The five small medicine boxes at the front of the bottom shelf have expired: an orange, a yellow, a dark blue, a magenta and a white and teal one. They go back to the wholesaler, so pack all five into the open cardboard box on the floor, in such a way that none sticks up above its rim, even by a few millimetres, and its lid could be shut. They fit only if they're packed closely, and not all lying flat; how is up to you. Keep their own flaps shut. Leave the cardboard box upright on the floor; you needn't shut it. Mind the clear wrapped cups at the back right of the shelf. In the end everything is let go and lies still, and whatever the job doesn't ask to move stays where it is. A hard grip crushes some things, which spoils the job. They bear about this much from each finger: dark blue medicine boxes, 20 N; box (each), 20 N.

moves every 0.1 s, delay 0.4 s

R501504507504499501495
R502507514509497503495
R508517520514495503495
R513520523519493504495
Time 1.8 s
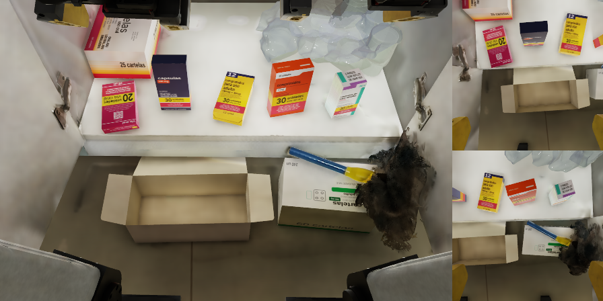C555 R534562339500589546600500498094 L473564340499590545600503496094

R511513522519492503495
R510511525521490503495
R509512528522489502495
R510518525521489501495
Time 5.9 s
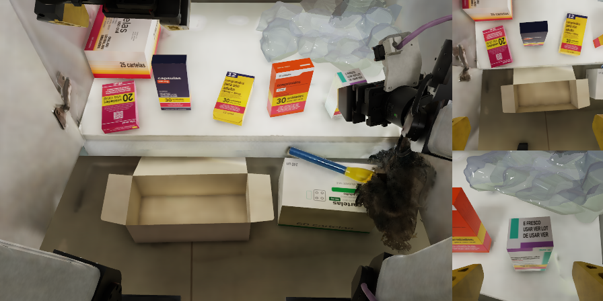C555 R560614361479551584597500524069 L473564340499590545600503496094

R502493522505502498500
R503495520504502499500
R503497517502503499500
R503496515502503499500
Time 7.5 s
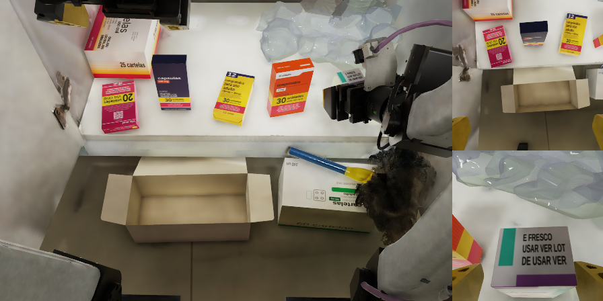C555 R557622371477551583596500527069 L473564340499590545600503496094

hold
hold
R500500500500499500495
R500500500500499500495
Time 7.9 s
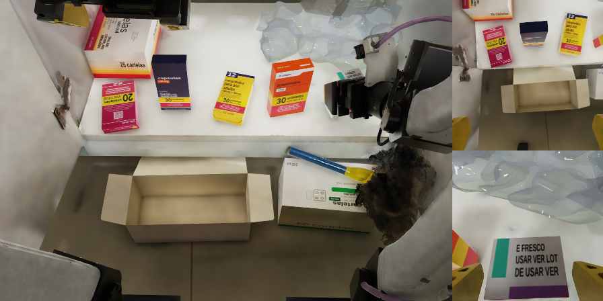C555 R558622372479551584597500525069 L473564340499590545600503496094

R500500500500499500495
R499501499499499500495
R499501499499499500495
R499501498499500501495
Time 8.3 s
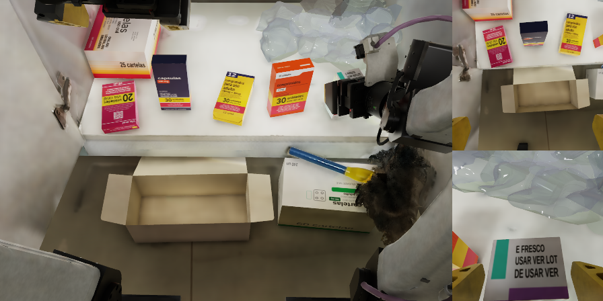C555 R558621373479550584597500525065 L473564340499590545600503496094

R499502498499500501495
R499502498499500501495
R499502498499499500495
R499502498499499500495
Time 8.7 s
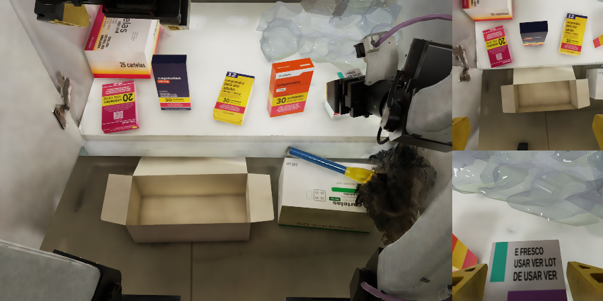C555 R558621373479550584597499525059 L473564340499590545600503496094

R499501498499500501495
R500500499500500500495
R500500499500500500495
hold
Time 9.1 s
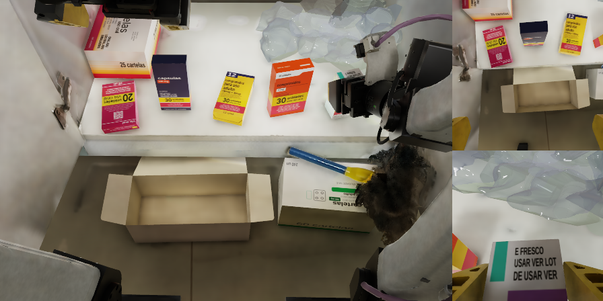C555 R558621373478551583597500525052 L473564340499590545600503496094

hold
hold
hold
hold
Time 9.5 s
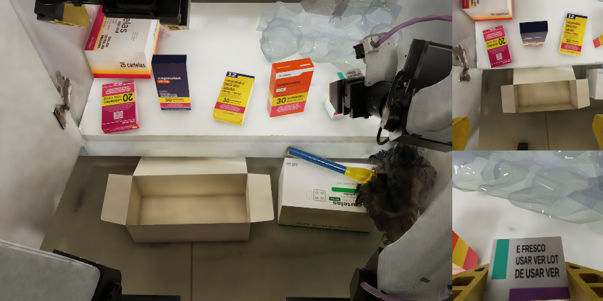C555 R558622372478551583597500525048 L473564340499590545600503496094

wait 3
R499493497 L503504500501503497495
R498487495499500501500 L507507501501505494495
R490480487496499503500 L512516499502511489495
R483475482493499505500 L515520498505516484495
R473480477487498509500 L516525495506520482495
R464490474482498512500 L519523496507522481495
R471499479483499510500 L519512501507519485495
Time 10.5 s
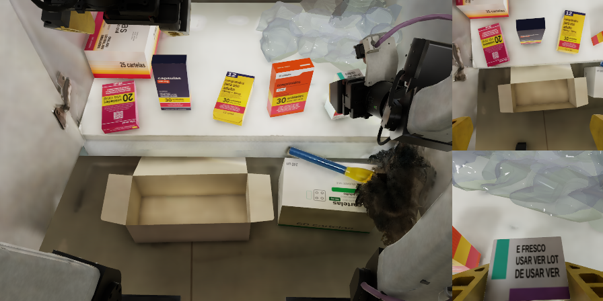C555 R557621371478552582597501525048 L474567340502590543600500494090

R470503476482500511500 L519513502507520485495
R470502475481500512500 L518517500507521484495
R475497481485500509500 L514515498506517486495
R472493482485500510500 L515514496507518486495
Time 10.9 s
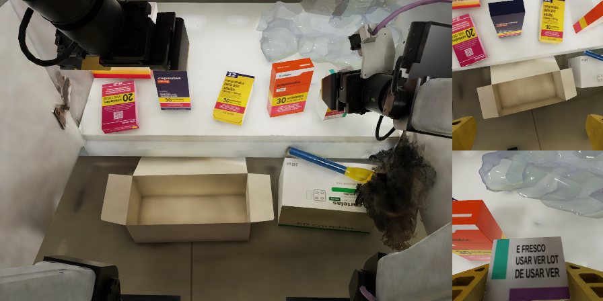C555 R550614365472558576596510528048 L475578336521589541597486482083

R468493481484500510500 L517513498508519485495
R469493482486500510500 L514513497507517486495
R466493481485501510500 L514514496507517486495
R465493481485501510500 L515514497507518486495
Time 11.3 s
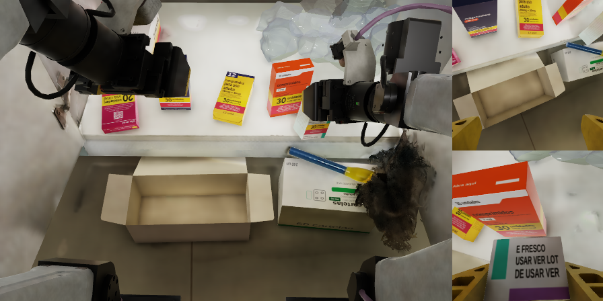C555 R541617358464568564593524527048 L478586335537585537591473469076

R464492482486501510500 L514516496507518486495
R462491483485501510500 L514518496506518486495
R462491483485502511500 L513519495505518486495
R461490484485501511500 L512519495505517486495
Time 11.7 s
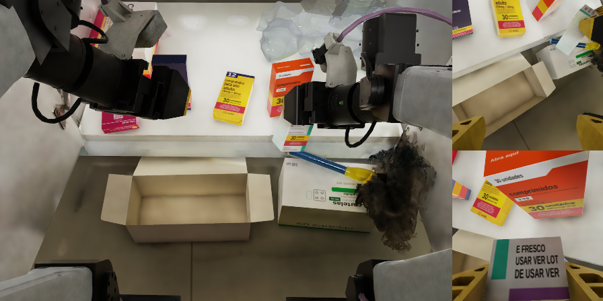C555 R530617351457573553590536524048 L480593333552579534583464457069

R464492485486501510500 L511517495505515487500
R469493487487502509500 L511513495505514488500
R474494490489502507500 L510509496505512489500
R479496492490502506500 L509506496504510490500
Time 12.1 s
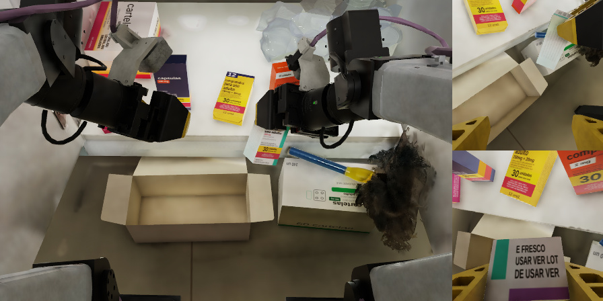C555 R517617344448576539585549518048 L482603331565571525570455445061

R482496495492501505500 L507505496503508491500
R486496497494501504500 L507502496503507492500
R487496498495501503500 L506501496502506492500
R488495498496501503500 L506501496501505493500
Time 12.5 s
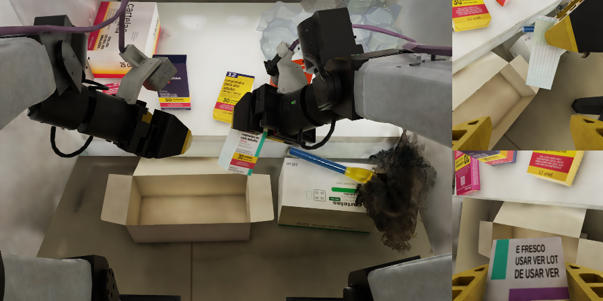C555 R509616340443576532582556513048 L483608330572566519562451438060

R488496498496500503500 L506502496500504493500
R488496499496500503500 L506502495500504493500
R488496499496500503500 L506502495500504493500
R490495500497500502500 L505500495500503493500
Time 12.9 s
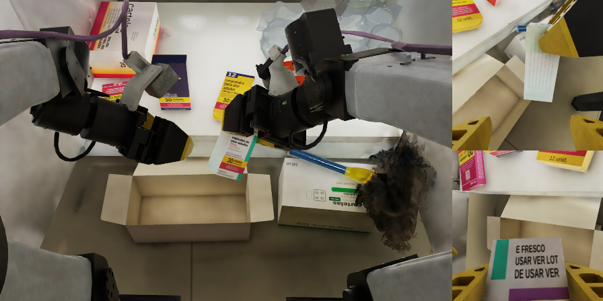C555 R505616338441576527580559509048 L484610330576563517556451433060

R493495501 L505498496500503494500
R495495503 L505496497500502494500
R496496503 L505496497499501494500
R496496503 L505496496499501494500
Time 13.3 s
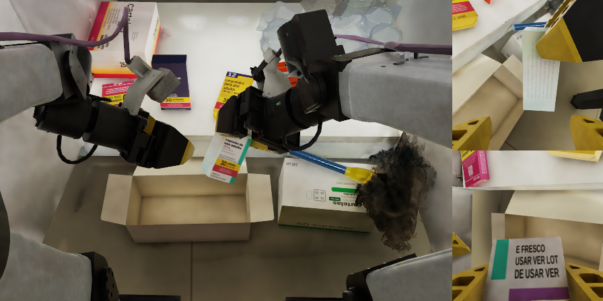C555 R502616337439575525579561507048 L485612330577562515553450431060

R496496502 L504496496499501495500
R496497502 L503497496498501496500
R498498500 L502498497498500497500
L502499497
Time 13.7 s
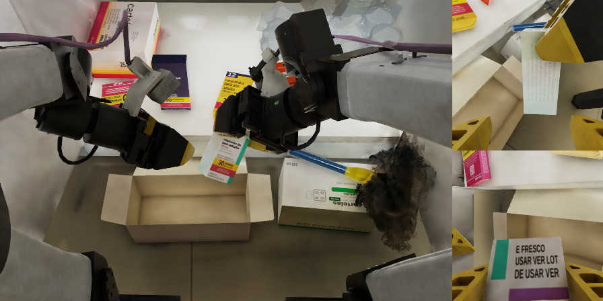C555 R502615337439575524578562506048 L485612330578561515552450430060

L501499498
hold
hold
hold
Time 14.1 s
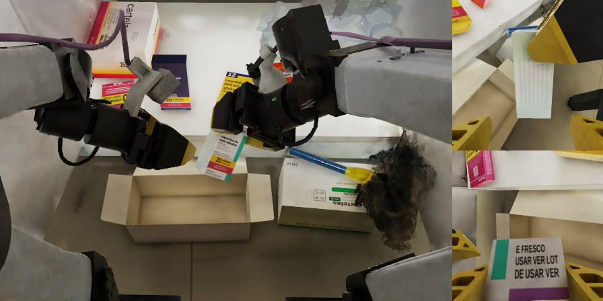C555 R501615338438575524578562506048 L486611329580558514550448430060

hold
L503501502501500501500
L507503504
L513506507502500502500
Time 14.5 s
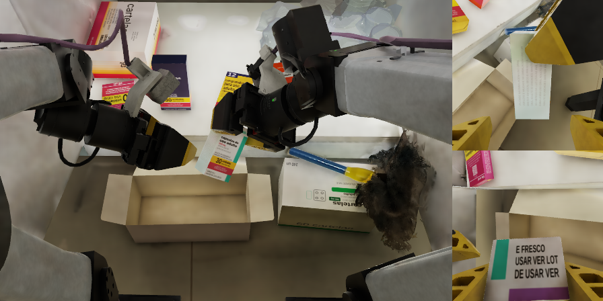C555 R501615337439575524578562506048 L486611329581557513549447431060

L517507508502500503500
L515506510503499503500
L511506511503498504500
L508506511503498504500
L507506510503498504500
L506506509502498504500
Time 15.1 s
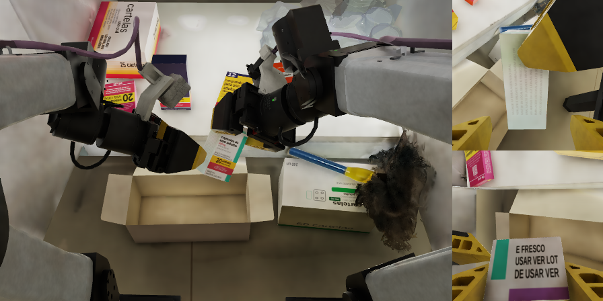C555 R501615337439575524578562506048 L490613328581557511548446431060

L505506509502498504500
L505506508502498504500
L505507508502498503500
L503507507502498503500
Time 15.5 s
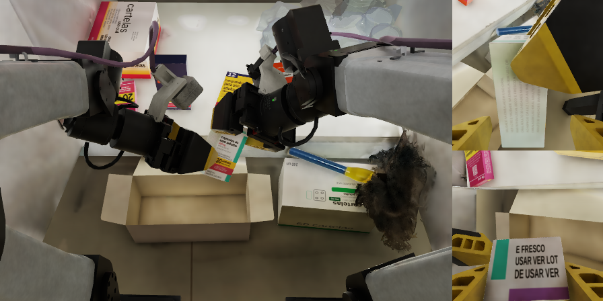C555 R501615337439575524578562506048 L494615329581558511548445431060

L501505508503498503500
L499503508503499503500
L499503507503499504500
L499503507503499504500
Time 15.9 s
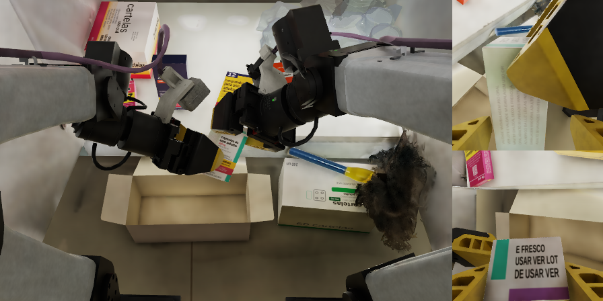C555 R501615337439575524578562506048 L496616329581558510548445432060

L499503507503499504500
L499502506503499503500
L499501505
L499500503
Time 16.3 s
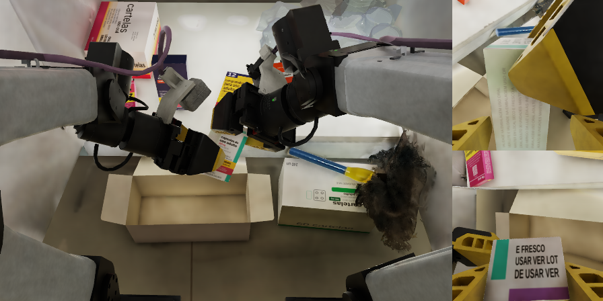C555 R501615337439575524578562506048 L496616329581558511549445432060

hold
hold
hold
L501499500500500499495
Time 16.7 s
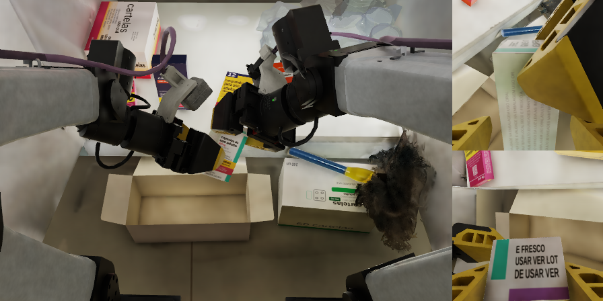C555 R501615337439575524578562506048 L496617331579560513551448431060

L501499500500500499495
L501499500500500499495
L501499499500501499495
L500499499500501500495
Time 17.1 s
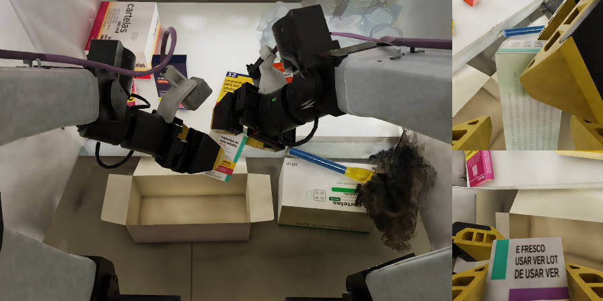C555 R501615337439575524578562506048 L496617331578561513551449431058

L501499499499501500495
L501499499499500499495
L500499499499500499495
L500499500500500500495
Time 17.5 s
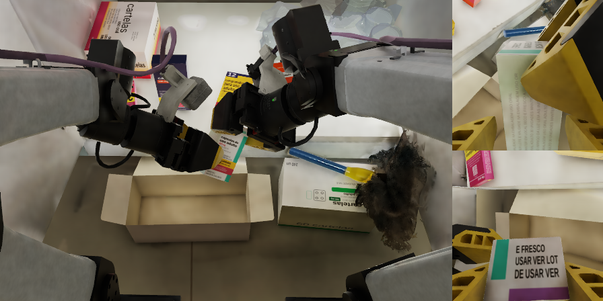C555 R501615337439575524578562506048 L496617331578561514551449431051

L500499500500500500495
L500499500500500499495
L500499500500500499495
L500499500500500500495
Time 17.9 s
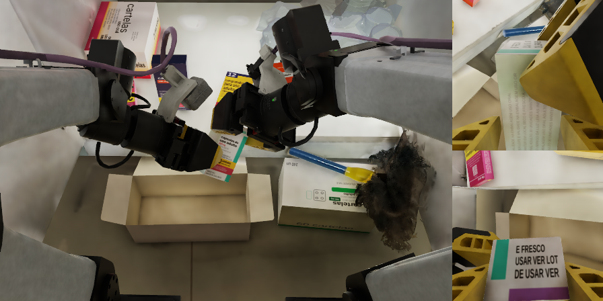C555 R501615337439575524578562506048 L496617331578561513551449431044

hold
hold
hold
hold
